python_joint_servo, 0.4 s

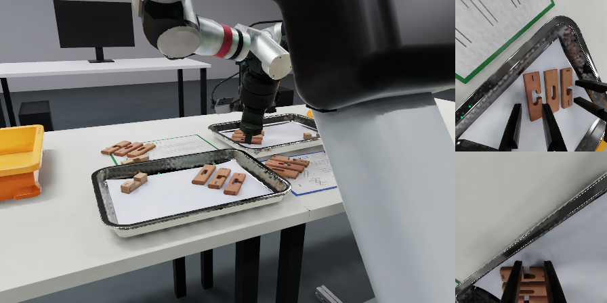R joints -74 -22 41 -39 -45 72 -26, 456 -144 25, 4 -3 -100, -59 -81 0, 29. L joints -73 12 -75 -71 25 71 -52, 360 -73 31, 39 -6 -92, 75 -56 35, 28. Camera -432 377 323, 84 -41 -35, -43 -90 1
right.servo_j([-1.291, -0.378, 0.713, -0.689, -0.785, 1.263, -0.456])
right.gripper.move(0.029)
left.servo_j([-1.274, 0.206, -1.301, -1.247, 0.444, 1.236, -0.901])
left.gripper.move(0.028)

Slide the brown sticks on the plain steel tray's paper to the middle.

right.servo_j([-1.296, -0.368, 0.714, -0.664, -0.783, 1.249, -0.467])
right.gripper.move(0.028)
left.servo_j([-1.274, 0.206, -1.305, -1.237, 0.443, 1.231, -0.905])
